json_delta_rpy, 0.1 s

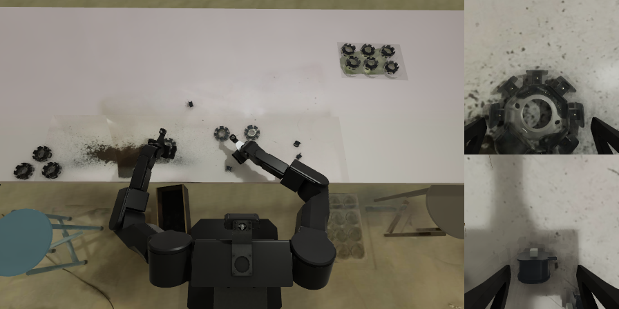R 472 -23 27, 21 20 -96, 70 -71 0, 62. L 507 366 28, 48 -16 -87, -30 -95 1, 98. Camera 56 29 1194, 33 0 -94, 0 -100 1

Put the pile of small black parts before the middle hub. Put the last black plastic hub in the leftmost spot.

{"right": {"position": {"x": 0.6, "y": 0.3, "z": -1.2}, "grip": 0.63}, "left": {"position": {"x": 1.7, "y": -0.4, "z": -0.7}, "grip": 1.00}}
